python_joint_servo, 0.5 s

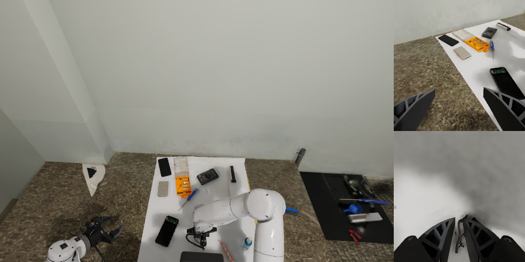R joints 30 -86 -48 -113 11 -8 40, 295 -3 18, 1 0 -100, -14 99 0, 12. L joints 130 -62 -166 -129 -15 49 -83, 262 402 201, 74 -33 -59, -42 -91 -1, 80. Camera -75 16 1179, 70 3 -71, 6 -100 2
right.servo_j([0.516, -1.497, -0.836, -1.967, 0.184, -0.140, 0.705])
right.gripper.move(0.012)
left.servo_j([2.264, -1.082, -2.894, -2.254, -0.268, 0.861, -1.440])
left.gripper.move(0.080)

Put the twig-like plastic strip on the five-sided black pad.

right.servo_j([0.496, -1.505, -0.844, -1.958, 0.175, -0.130, 0.696])
